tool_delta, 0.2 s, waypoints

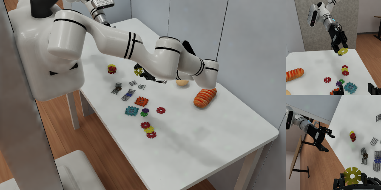R -9 697 953, -67 43 61, 51 86 -5, 40. L -108 698 1110, 47 44 -77, -86 1 -51, 56. Camera 909, 0 65 76, 100 0 0

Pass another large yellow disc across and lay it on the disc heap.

R507476507519517518489 L535506520500522499501
